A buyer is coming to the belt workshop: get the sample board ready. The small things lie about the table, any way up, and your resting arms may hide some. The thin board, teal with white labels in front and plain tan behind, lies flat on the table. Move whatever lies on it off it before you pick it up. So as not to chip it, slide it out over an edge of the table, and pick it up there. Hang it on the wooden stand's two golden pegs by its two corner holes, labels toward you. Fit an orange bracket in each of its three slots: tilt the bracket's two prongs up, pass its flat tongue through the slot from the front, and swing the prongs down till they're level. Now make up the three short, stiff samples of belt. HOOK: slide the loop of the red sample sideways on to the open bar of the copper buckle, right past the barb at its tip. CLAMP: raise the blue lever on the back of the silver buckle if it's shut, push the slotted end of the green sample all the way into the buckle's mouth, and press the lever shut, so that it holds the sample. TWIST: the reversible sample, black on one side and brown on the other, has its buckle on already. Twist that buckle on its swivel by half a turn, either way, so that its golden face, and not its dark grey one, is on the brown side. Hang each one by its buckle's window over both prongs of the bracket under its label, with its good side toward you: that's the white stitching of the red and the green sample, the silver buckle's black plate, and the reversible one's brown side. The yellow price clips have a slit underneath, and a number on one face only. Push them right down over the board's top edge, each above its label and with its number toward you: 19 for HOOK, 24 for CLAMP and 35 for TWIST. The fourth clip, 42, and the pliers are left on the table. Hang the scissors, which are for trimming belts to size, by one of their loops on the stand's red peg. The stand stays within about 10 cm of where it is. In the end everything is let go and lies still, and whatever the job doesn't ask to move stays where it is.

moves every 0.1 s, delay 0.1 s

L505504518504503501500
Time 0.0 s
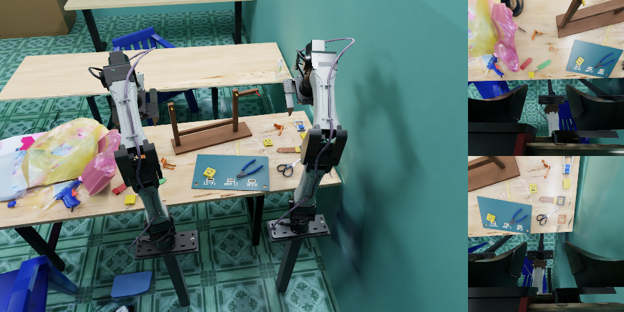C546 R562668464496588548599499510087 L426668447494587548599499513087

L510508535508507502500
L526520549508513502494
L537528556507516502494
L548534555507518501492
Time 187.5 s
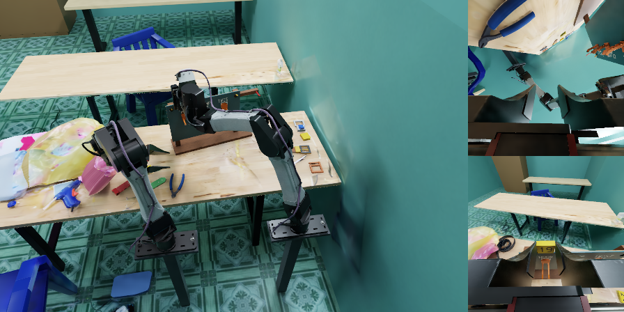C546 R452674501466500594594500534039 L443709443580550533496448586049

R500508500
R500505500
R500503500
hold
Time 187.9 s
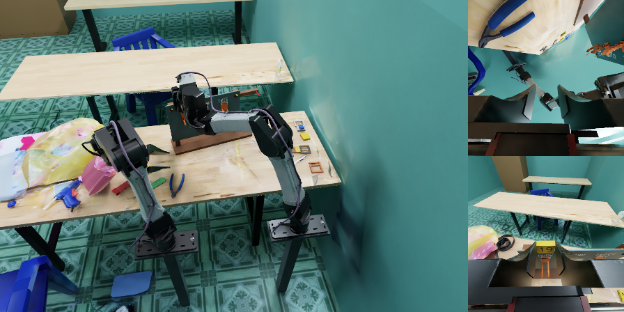C546 R452676501466500594594500534039 L443709443580550533496448586049

hold
hold
hold
hold
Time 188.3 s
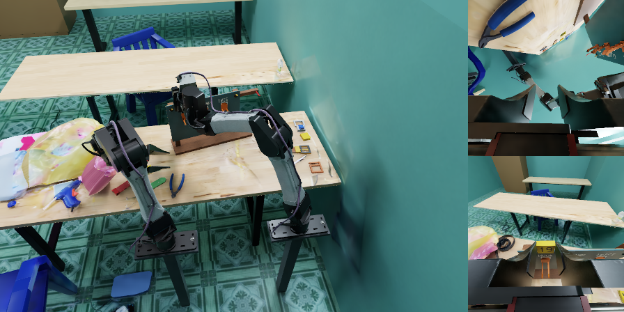C546 R452676501466500594594501534039 L443709443580550533496448586049

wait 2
R499502500
R499506500
R500510500
R500511499
R500509499
R500504499
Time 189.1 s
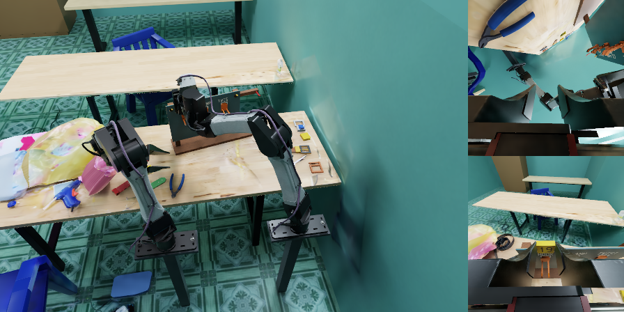C546 R452679501466500594594500534039 L443709443580550533496448586049

hold
hold
hold
hold
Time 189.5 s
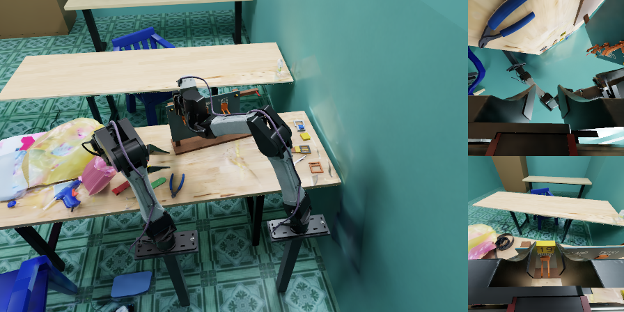C546 R453680501466500594594500534039 L443709443580550533496448586049

R499499500500500500514
R499499500500500500507
R499499500500500500505
hold
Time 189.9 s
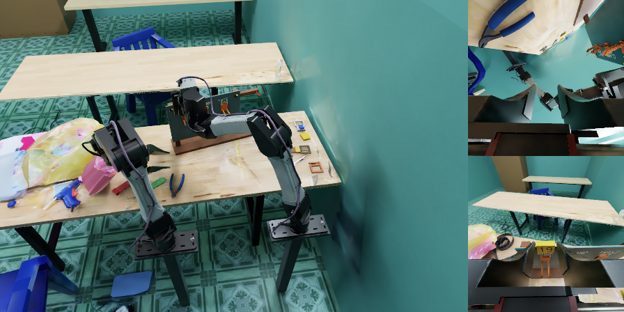C546 R453680501466500594594501534048 L443709443580550533496448586049

hold
hold
hold
R500501500499500499510
R501503500499500498510
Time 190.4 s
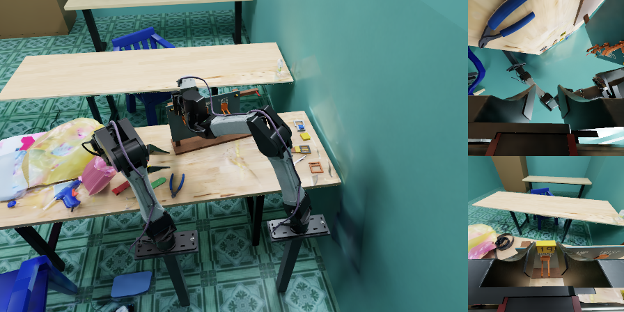C546 R452680501466500594594500534048 L443709443580550533496448586049

R503488497499500499507
R506472494
R509469484
R512465473500499499500
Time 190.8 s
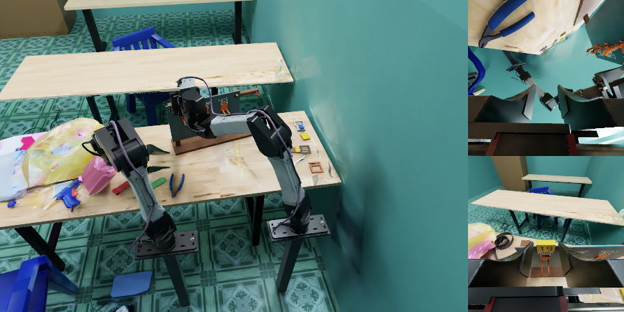C546 R452680501466502594594499534056 L443709443580550533496448586049

R511468475500498499500
R510476481500498498500
R523488496498498495500
R537497504495497491500
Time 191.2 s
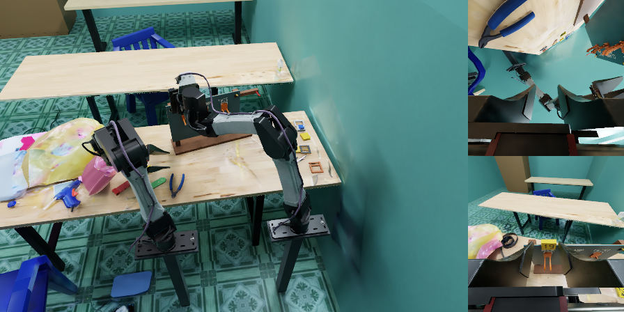C546 R453673495464500593593500536056 L443709443580550533496448586049

R562495504494498489500
R582486504495499489500
R590486496494499490500
R585491487494498490500
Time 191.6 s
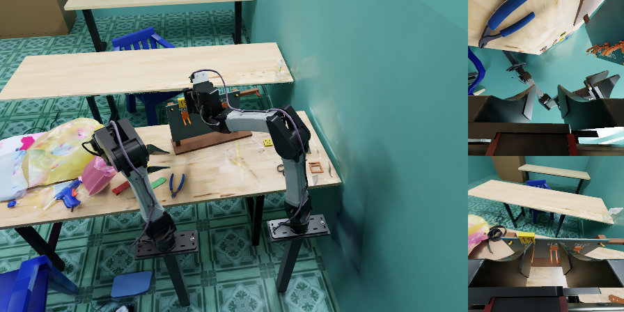C546 R470675498467509594594494534056 L443709443580550533496448586049

R579505483491496489500
R576517483489496487500
R574524489488496487500
R572526493488496487500
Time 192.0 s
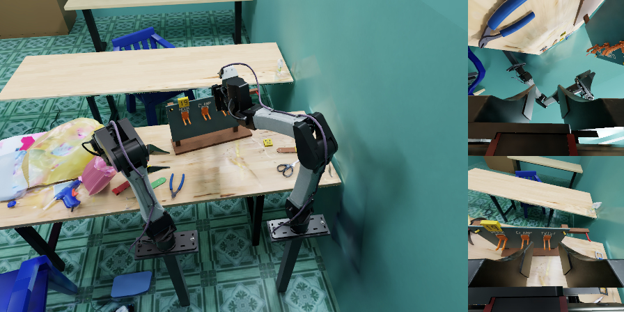C546 R497675498471517594594489531056 L443709443580550533496448586049

R569528498487496488500
R567529501487496489500
R565530506486495491500
R563531509485495492500
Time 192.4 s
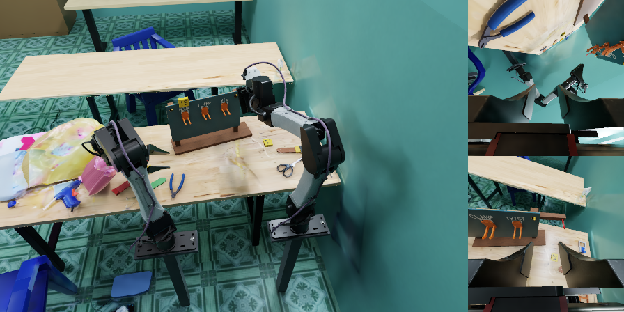C546 R522683502477530593594483529056 L443709443580550533496448586049

R563532505485495496500
R563533501485495498500
R561528495487496501500
R558523492489496503500
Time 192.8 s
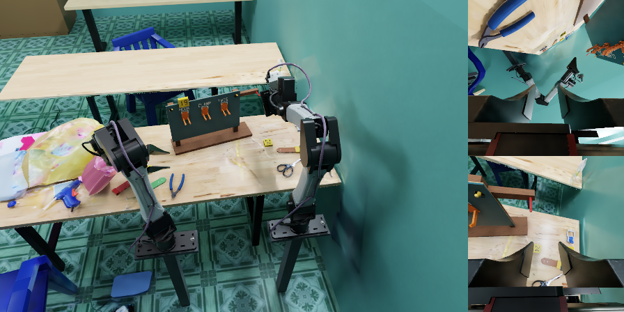C546 R546694507483544588595483527056 L443709443580550533496448586049

R551524494489496505500
R548526496489496506500
R548531505489498508506
R549536513490500509506
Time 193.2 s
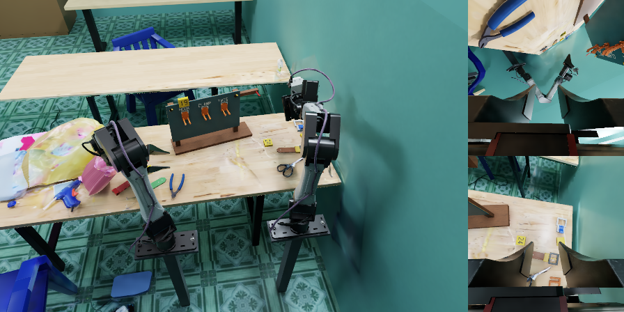C546 R567705508485553583597490524057 L443709443580550533496448586049

R546544520491501509509
R542549523492502508506
R527544518494501506506
R517536515496499505500
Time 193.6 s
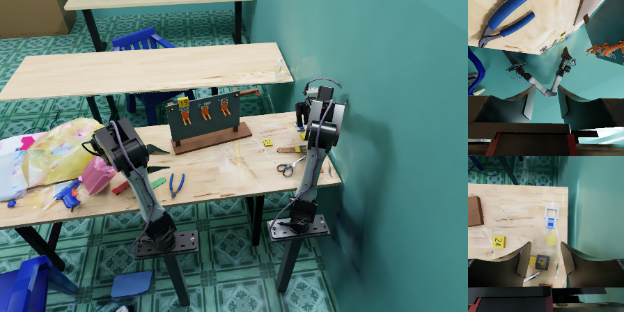C546 R582724514486564576598501518068 L443709443580550533496448586049

R508513510501498503500
R505495510504498502500
R505485507505498501500
R504484507505498501500
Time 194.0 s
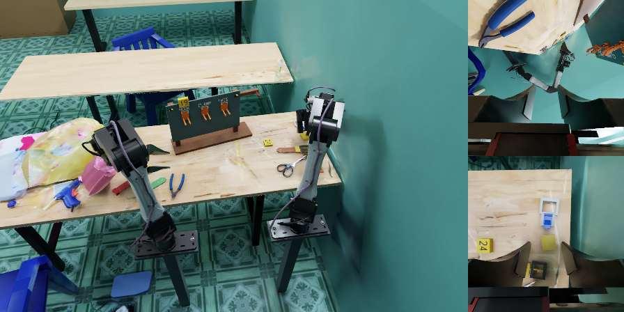C546 R584734516485567572598504517070 L443709443580550533496448586049

R504485505505498501500
R504486505504498501500
R504488504504498501500
R502490503503498501500
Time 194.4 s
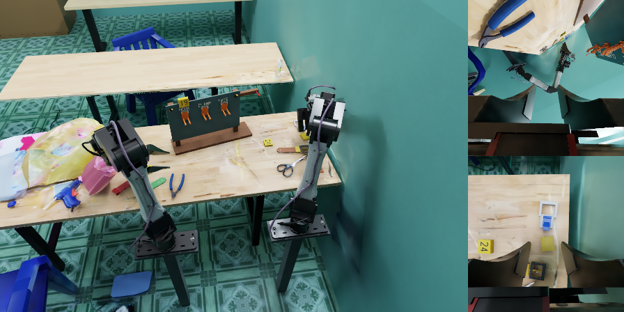C546 R585732517484566574598504517070 L443709443580550533496448586049

R499495500
R499497499
R499497499
R500497499
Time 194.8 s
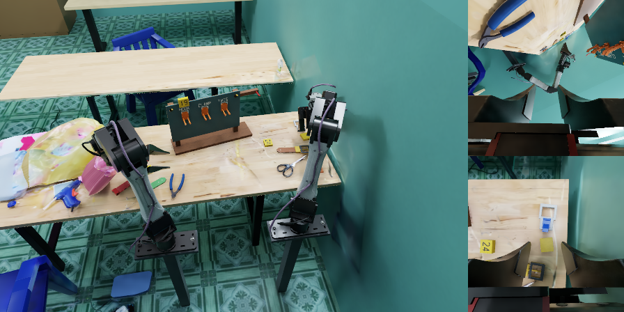C546 R585731517482564575598505519070 L443709443580550533496448586049

R500497499
R500497499
R500497499
R500498499
R500498499
R501498499
R500498499
R500498499
hold
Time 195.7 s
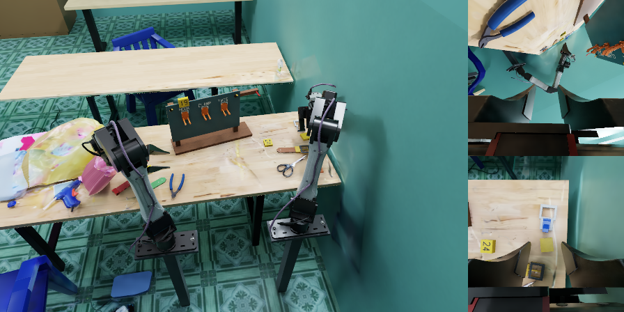C546 R585730517482564575598505519070 L443709443580550533496448586049

hold
R500502499
R500502499
R501509498498497497500
R502515497497494494500
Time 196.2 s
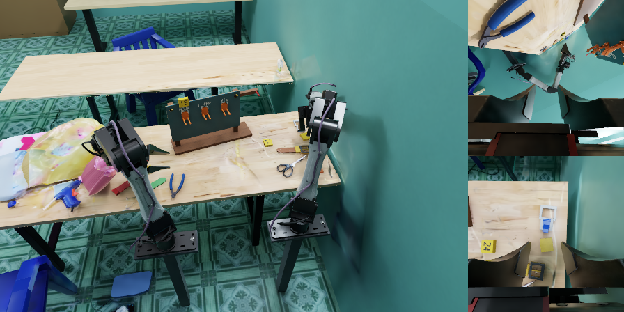C546 R585729518482563575598504520070 L443709443580550533496448586049

R502525496496492494500
R502534495493492495500
R501541493491494498500
R499547492490496500500
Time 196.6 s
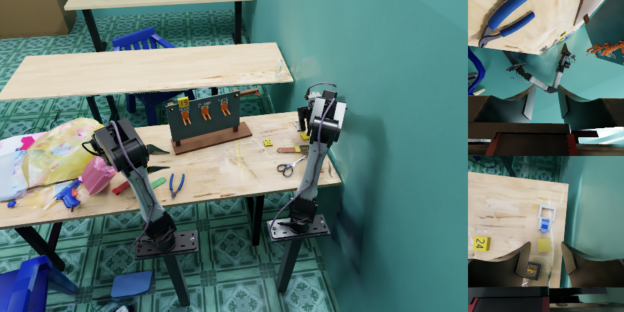C546 R586730518482564575597497526070 L443709443580550533496448586049

R498542492490498502500
R497535492492498502500
R497529493493499502500
R497526494493499502500
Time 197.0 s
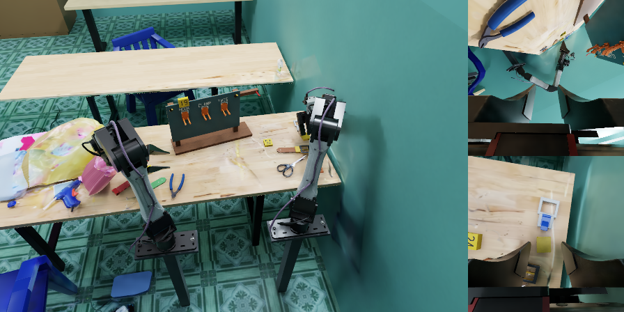C546 R586736517481567572596497528070 L443709443580550533496448586049

R497526493493500503500
R497526494493500503500
R497526494493500503500
R497526494493500503500
R498522494494500503500
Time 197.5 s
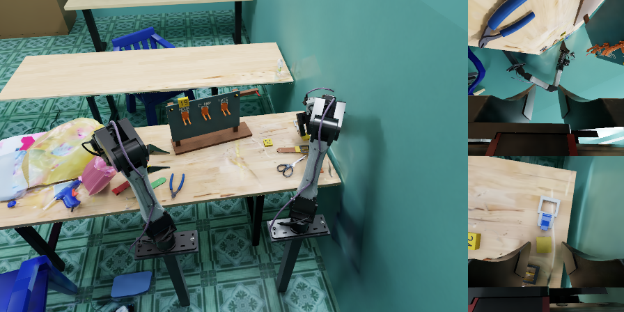C546 R586738516481568571596498528070 L443709443580550533496448586049

R498512496496500502500
R499502499
hold
hold
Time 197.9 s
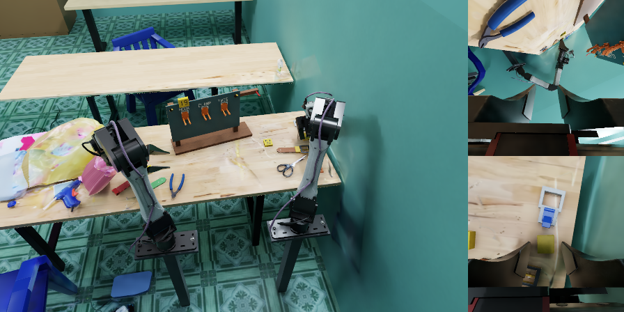C546 R586742515480571568596500528070 L443709443580550533496448586049

R500501500500500500460
R500501500500500500460
R500501500500500500470
R500501500500500500488
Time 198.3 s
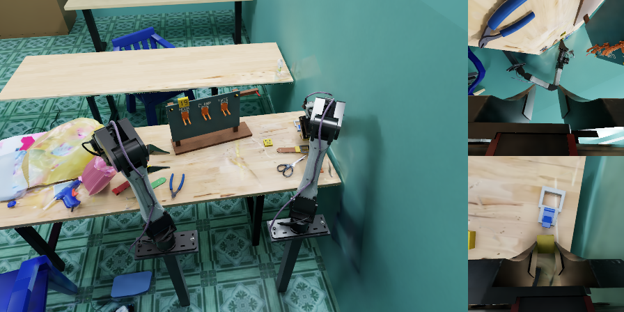C546 R586742515480571568596500528037 L443709443580550533496448586049

R500501500500500500488
R500500500500500500488
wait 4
R499486498 L508496509502501505500
R498472496499500501490 L517491518504502510500
R499459498501500500490 L537477520510505513500
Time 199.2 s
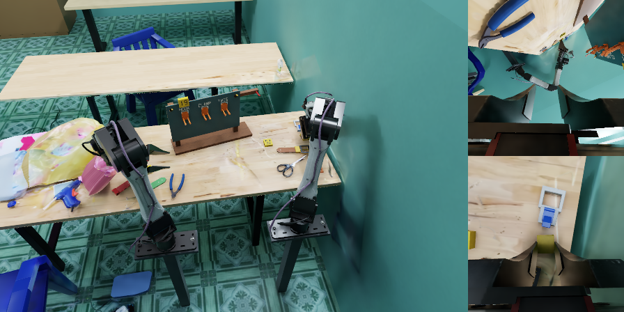C546 R586742515479571567596501528036 L443709444580550533496449586049

R501447503504500499490 L552463519516509516500
R498450502505500501490 L560457510520509514500
R494459500504501504490 L561458503520509510500
R470472486498502516490 L559462502523509508500
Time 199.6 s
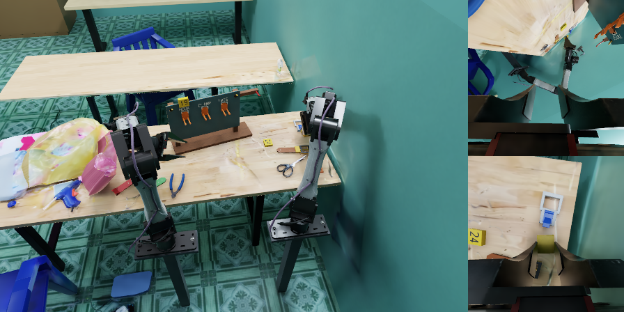C546 R586736515479572566596502529036 L461698448577555531514437576049

R449481475491504527490 L557463505528510508500
R430473462485506537490 L558466512535513508500
R418465451481507544490 L560466519541515508500
R414458446476508548490 L562472532546517507500
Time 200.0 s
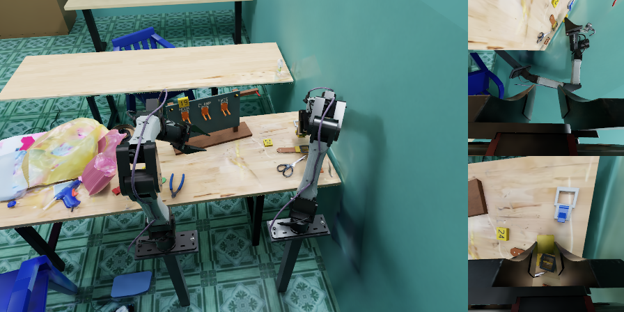C546 R576733509466572560594527522036 L482688446579553530530423556049

R416454445472509549490 L563474544552518507500
R422460445467509549490 L567479544554519502500
R425468443462509549490 L571483539555519499500
R428481440454510550490 L568487533555520495500
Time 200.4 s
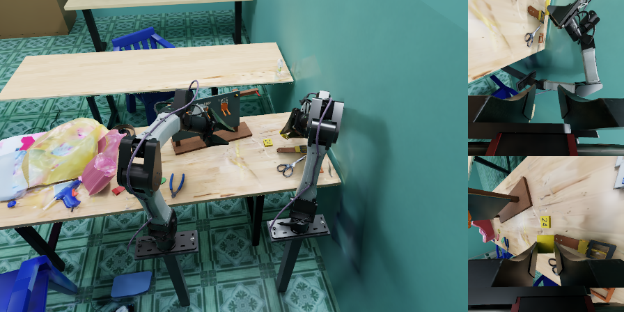C546 R555724496440565547574567501036 L503687452584547527544412517049

R432488438447510550490 L564486533555520491500
R441489444445510546490 L553497537553521488510
R450490451444510543490 L546505537551523485510
R464490464454508534490 L526521540546520486514
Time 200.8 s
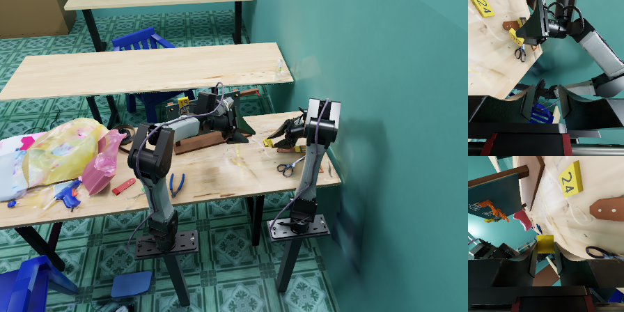C546 R539722481419552527540582460036 L520694460591535521539411476056

R475487474465506526490 L511533542542516487508
R483486483478503518490 L501531536533510491508
R487488486485501512490 L496529531526505494500
R488491487489500509490 L499510520521503495500
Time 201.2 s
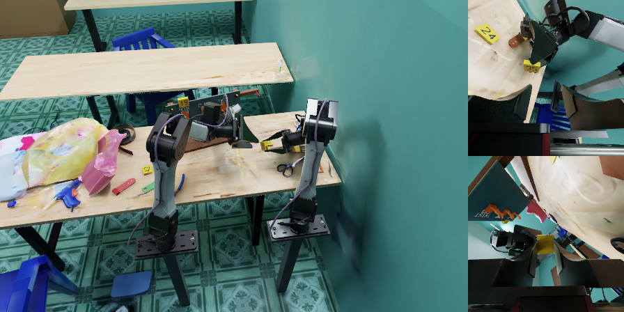C546 R534722477411542519521574436036 L523711469596525514529417452068

R489492487490500507490 L503496512518503495500
R490493488491500507490 L504489508515502496500
R490494488492499506490 L503488508513501496500
R492494489493499505490 L503490507511501497500
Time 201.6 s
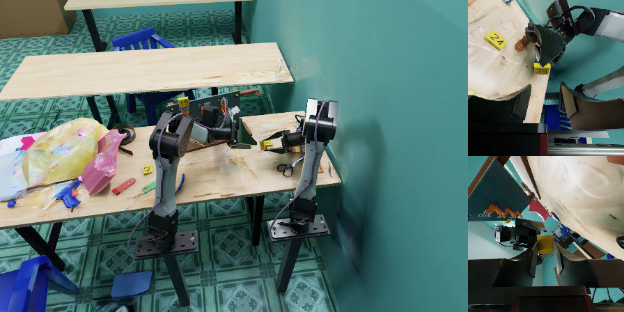C546 R533721476410539517518572433036 L523715471596523514527420446069

R494496492495500503490 L503490507511501497500
R497498495497500502490 L502491506509500497500
R499498498 L502493506507500498500
R500497501 L502495504505500499500
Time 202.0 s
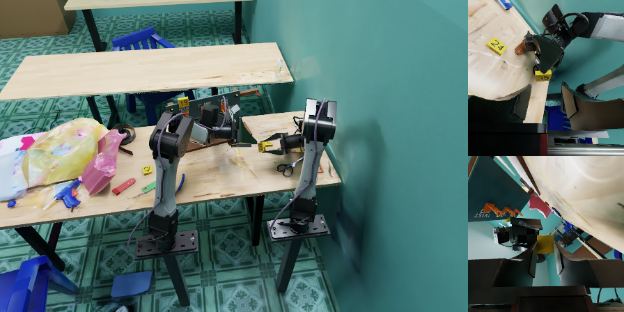C546 R531720473408537515516568428036 L523713472597521515525423441069

R501498501 L501497502
R501498502 L501498502
R501498502
R501498502
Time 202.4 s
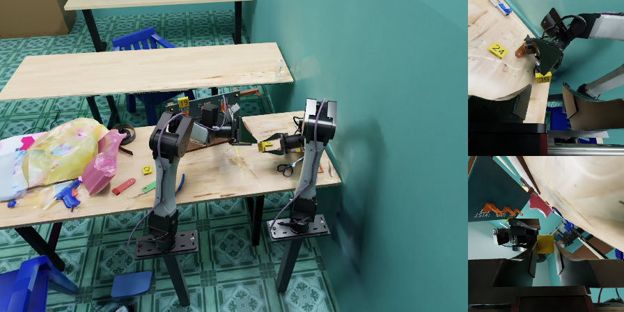C546 R531720473408537514516567428036 L523712473597520515525425438069

R501498502
R501499502
R501498502
R501499502
R501498502
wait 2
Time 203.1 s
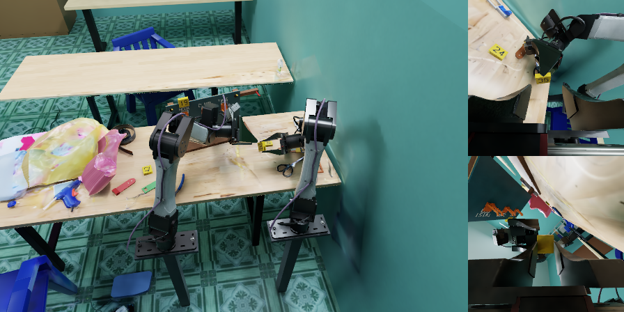C546 R531720473408537514516568428036 L523712473597519515525426438069

hold
hold
L508507505499493504500
L516513511500486507500
L523515510501484509500
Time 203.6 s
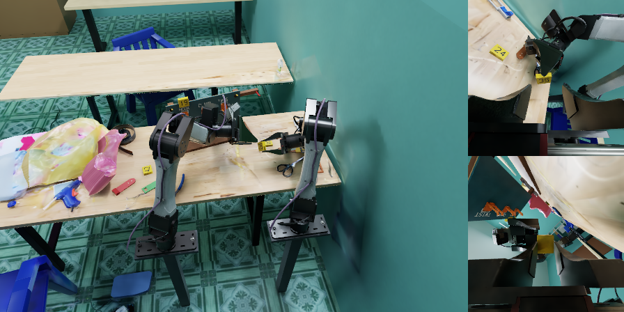C546 R531720473408537515516568429036 L524712474596520518527426438069

L528515504501485509500
L521511501500489506500
L511508501499492504500
L502505503498494502500
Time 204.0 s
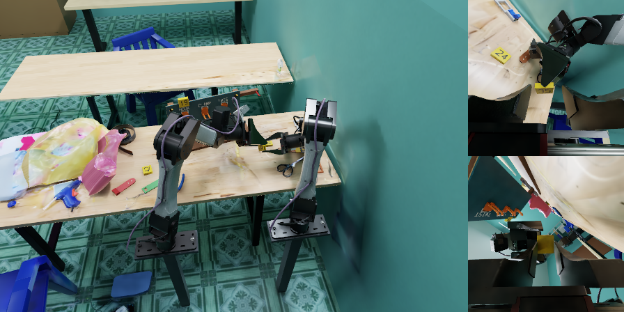C546 R531720473408537515516568429036 L532715475593526527538431439069

L500504502498496501500
L500503500498497501500
L500503499498497501500
L500503499498497501500
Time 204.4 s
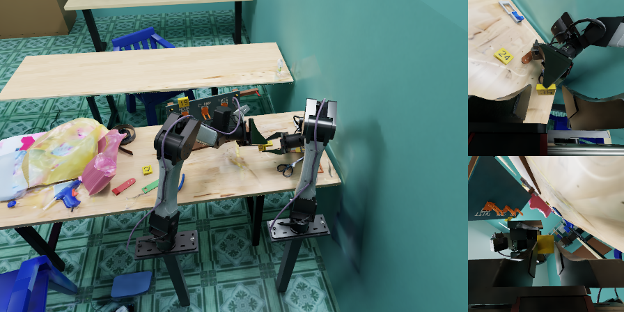C546 R531719473408537515516568429036 L532716476592527530540431439069

L501503499498498501500
L501503498
L501502497
L500502497
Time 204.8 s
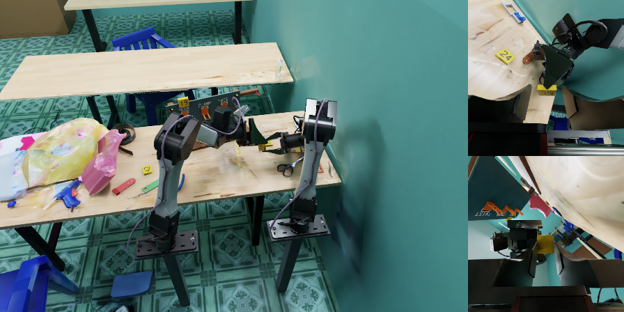C546 R531719473408537515516568429036 L532716476591528531541431440069

L499502497
L499502498
L499501498
hold
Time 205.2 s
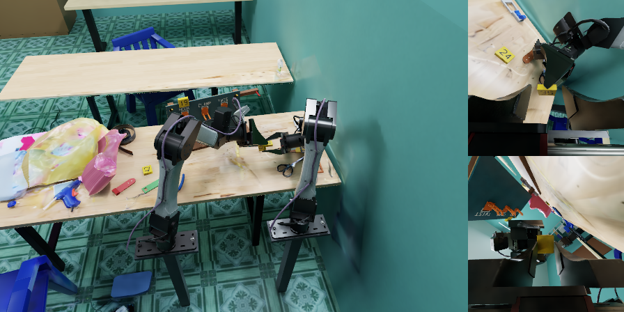C546 R531719473408537515516568429036 L532716476591529531542431441069

hold
hold
hold
L500498500500500499460
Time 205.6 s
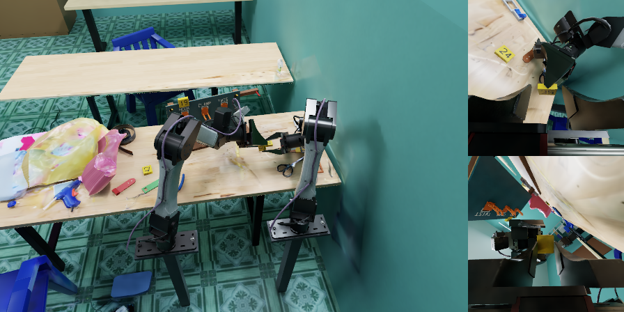C546 R531719473408537515516568429036 L532717475591529531542430442069

L500498500500500499460
L500498500500500499473
L500498501501500500489
L500498501501500500489
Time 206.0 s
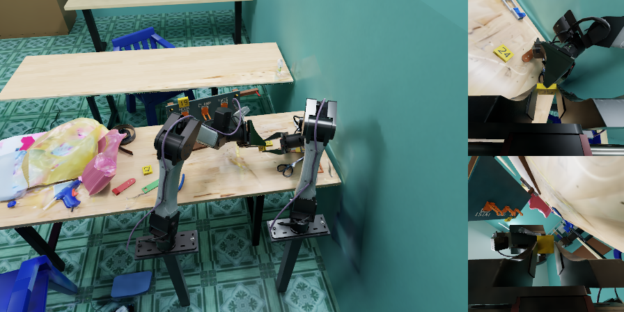C546 R531720473408537515516568429036 L532717475591529530542430442040

L500498501501500500489
L500498501
L500498501
hold
L500498501
L500499501
L500499501
L500499501
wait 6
R499500496499499500514
R498499491499498500514
R511494494501499500511
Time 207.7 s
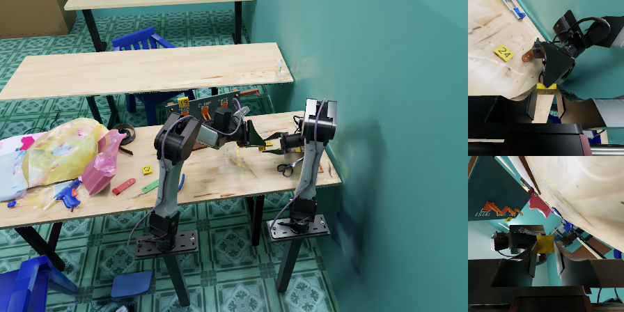C546 R531720473408537514516568429043 L532717475591529530542430442040

R523490497505500499500
R530492501505501497500 L498503503499497501490
R532497500502501497500 L496507505498495503490
R522508499497501495500 L498497515501489507490
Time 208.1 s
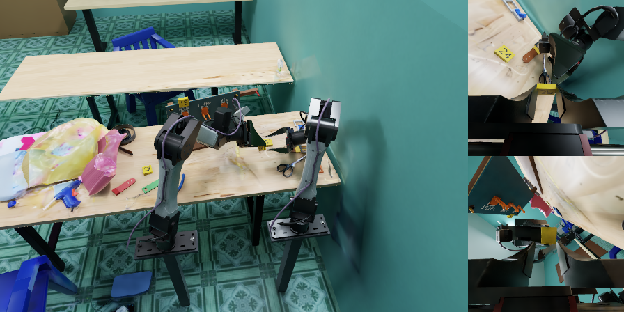C546 R538715474409537518517573433049 L532717476590529532543430442040

R513519500491501494500 L500486524504484510490
R509530509487506483500 L502460531510479513490
R510534521485510472500 L504437533516477514490
R515534537485517460506 L497422526518474515490
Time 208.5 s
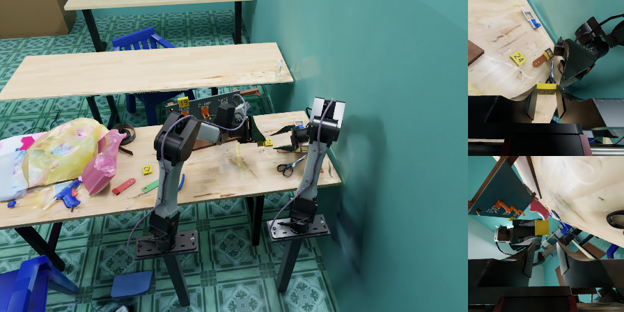C546 R542716476413546519521568430049 L532713482581537546558438447040

R518530547486521452506 L488421520516472515490
R523531553485524447507 L474429512513470516490
R528536553483526445500 L465435509512468516490
R526536551483525446506 L457444512512466516490
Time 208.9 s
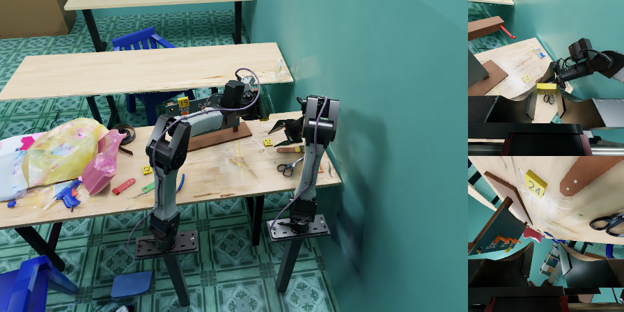C546 R544722486443580520536546419057 L531685488563534570576456453039

R522538548482524448500 L454448516513465516490
R513543535482519460500 L451458529513463517490
R507544524484515471500 L450467539513462518490
R510537508487511481500 L442476553514459517490
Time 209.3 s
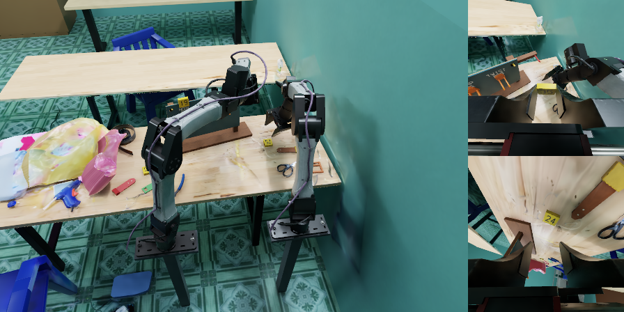C546 R543725504484597519538524411061 L520666493533528590593473475039

R512529502491508487500 L437492565513456516490
R512523498494506491500 L435515564508456516490
R510520499495504493500 L434520560507457515490
R508520501496503494500 L449511542507466509490
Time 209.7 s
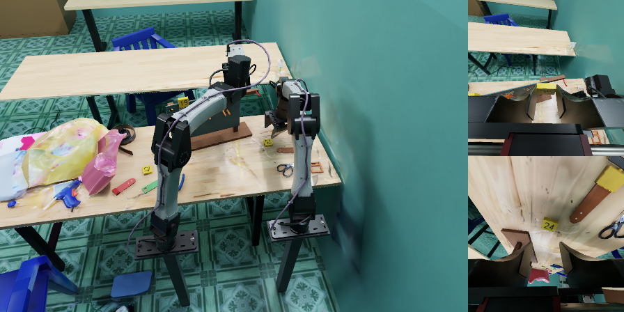C546 R544729505494599514534515407061 L503663509492520598599491510039

R507519501496503494500 L466499527508475504490
R506518501497502495500 L481493514507484500490
R503513501498501496500 L490493510506490499490
R501505501 L494498509505494498490
